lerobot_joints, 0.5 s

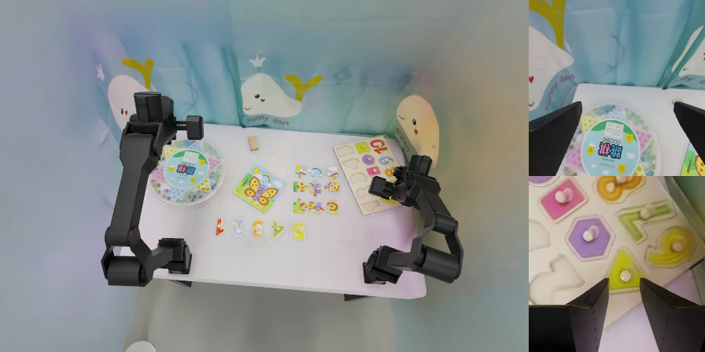R joints -19 78 40 -32 0 0, 260 -397 47, 32 -11 -94, -32 -95 0, 29. L joints 1 69 75 -44 -1 0, 351 316 299, 78 3 -62, 2 -100 -1, 86. Camera -149 42 953, 46 1 -89, 5 -100 1
{"right_j1.pos": -18.5, "right_j2.pos": 78.0, "right_j3.pos": 39.8, "right_j4.pos": -32.2, "right_j5.pos": 0.0, "right_j6.pos": 0.1, "right_grip.pos": 33, "left_j1.pos": 1.1, "left_j2.pos": 68.9, "left_j3.pos": 74.6, "left_j4.pos": -44.0, "left_j5.pos": -0.7, "left_j6.pos": 0.0, "left_grip.pos": 100}

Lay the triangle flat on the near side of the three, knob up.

{"right_j1.pos": -18.9, "right_j2.pos": 80.2, "right_j3.pos": 39.3, "right_j4.pos": -29.5, "right_j5.pos": -0.1, "right_j6.pos": 0.1, "right_grip.pos": 33, "left_j1.pos": 1.1, "left_j2.pos": 68.9, "left_j3.pos": 74.6, "left_j4.pos": -44.0, "left_j5.pos": -0.7, "left_j6.pos": 0.0, "left_grip.pos": 100}
